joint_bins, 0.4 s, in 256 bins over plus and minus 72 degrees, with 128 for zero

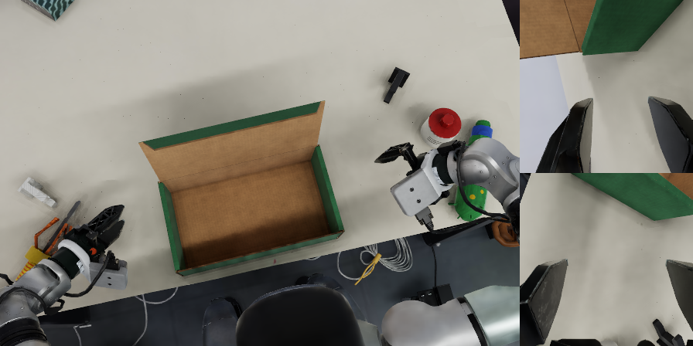R joints -61 -100 76 4 26 -38 50, 243 -225 109, 20 50 -84, 86 32 40, 72. L joints -34 83 -46 32 30 -62 14, 293 226 80, 57 -68 -46, -37 28 -88, 39. Camera 76 37 933, 27 -6 -96, -23 -97 0

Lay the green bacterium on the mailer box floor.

146 117 145 138 166 124 118 228 152 123 128 122 78 148 130 127
